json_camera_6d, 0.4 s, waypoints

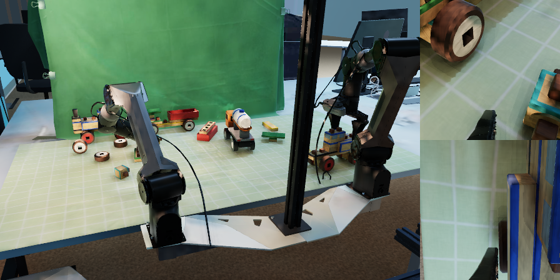R 451 -26 1139, 1 93 37, -43 -33 84, 83. L -235 -11 1310, 48 21 85, 83 21 -52, 75. Camera 499, 0 -93 -36
{"right": {"position": [0.451, -0.026, 1.139], "rotation": [-0.902, 0.165, -0.398, -0.431, -0.327, 0.841], "gripper": 0.083}, "left": {"position": [-0.235, -0.011, 1.310], "rotation": [0.290, -0.954, 0.077, 0.829, 0.210, -0.519], "gripper": 0.075}}

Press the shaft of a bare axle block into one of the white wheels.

{"right": {"position": [0.452, -0.026, 1.139], "rotation": [-0.900, 0.165, -0.402, -0.435, -0.320, 0.842], "gripper": 0.083}, "left": {"position": [-0.225, -0.011, 1.324], "rotation": [0.277, -0.958, 0.075, 0.831, 0.200, -0.519], "gripper": 0.074}}
